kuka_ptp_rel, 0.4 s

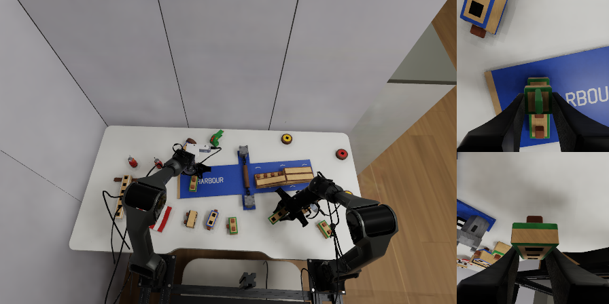R joints 12 98 -40 41 49 28, 203 -149 74, -19 50 -85, -77 -61 -19, 31. L joints -15 115 -67 6 35 -17, 389 204 61, 24 -2 -97, -8 -100 0, 30. Camera -82 42 1089, 48 1 -88, 2 -100 0

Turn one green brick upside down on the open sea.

R: PTP_REL {A1 -0.82, A2 10.87, A3 -0.88, A4 7.97, A5 0.38, A6 -2.83}
R: GRIP(17.8)
L: PTP_REL {A1 0.07, A2 -0.03, A3 0.14, A4 0.00, A5 -0.16, A6 0.01}
L: GRIP(17.2)
